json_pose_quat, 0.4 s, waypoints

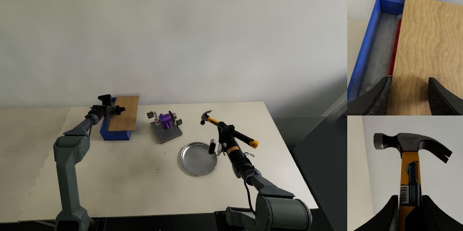R 358 -293 246, 98 12 -14, 14 -3 99, 25. L 599 276 107, 66 -1 -76, 10 -99 10, 41. Camera -111 -55 895, 64 -2 -77, -4 -100 0
{"right": {"position": [0.358, -0.293, 0.246], "rotation": [0.421, 0.514, 0.553, 0.504], "gripper": 0.025}, "left": {"position": [0.599, 0.276, 0.107], "rotation": [0.030, 0.935, 0.066, 0.349], "gripper": 0.041}}

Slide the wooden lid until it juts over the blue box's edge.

{"right": {"position": [0.358, -0.307, 0.281], "rotation": [0.480, 0.478, 0.519, 0.521], "gripper": 0.000}, "left": {"position": [0.596, 0.275, 0.102], "rotation": [0.029, 0.939, 0.064, 0.336], "gripper": 0.040}}
